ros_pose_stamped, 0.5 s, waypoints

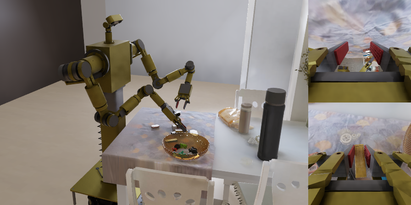R 529 -35 53, 63 20 -75, 32 -95 1, 23. L 412 310 64, -3 -77 -64, 100 -5 1, 52. Camera 939 -1744 871, -32 88 -34, 94 34 0
right_pose: {position: {x: 0.5288, y: -0.0352, z: 0.0535}, orientation: {x: -0.924, y: -0.155, z: -0.347, w: 0.050}}
right_gripper: {position: 0.0229}
left_pose: {position: {x: 0.4121, y: 0.3097, z: 0.0639}, orientation: {x: 0.658, y: 0.621, z: -0.307, w: 0.297}}
left_gripper: {position: 0.0516}

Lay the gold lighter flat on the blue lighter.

right_pose: {position: {x: 0.4789, y: -0.1407, z: 0.0471}, orientation: {x: -0.930, y: 0.087, z: -0.355, w: -0.043}}
right_gripper: {position: 0.0182}
left_pose: {position: {x: 0.4123, y: 0.3097, z: 0.0641}, orientation: {x: 0.657, y: 0.621, z: -0.307, w: 0.297}}
left_gripper: {position: 0.0521}
